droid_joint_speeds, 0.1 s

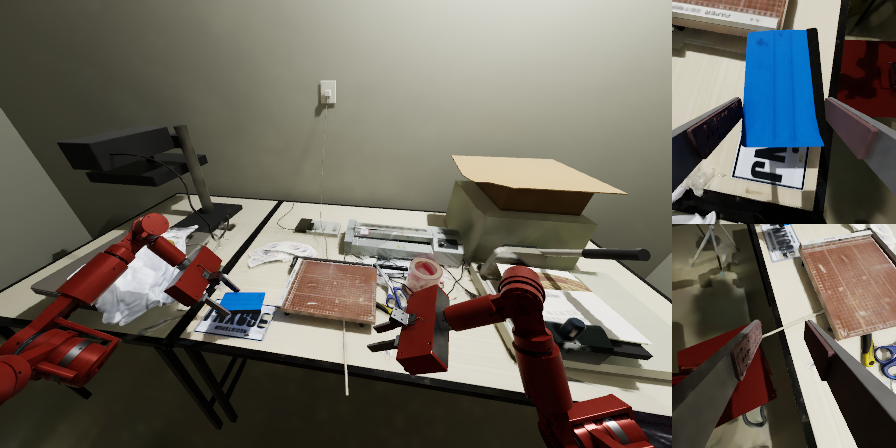R joints 136 -85 -104 -105 52 109 -21, 417 -93 172, 26 61 -74, 91 -40 -1, 43. L joints -139 -72 116 -64 -62 95 69, 584 330 102, 1 -52 -86, -100 -3 1, 81. Torso joints 580. Base. Camera 107 1 679, 85 0 -53, 0 -100 0

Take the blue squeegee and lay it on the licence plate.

[0.00, 0.00, 0.00, 0.00, 0.00, 0.00, 0.00, 0.54, 0.01, 0.06, -0.04, -0.02, -0.01, -0.01, 0.01, 0.56, 0.000, 0.000, 0.000, 0.00]
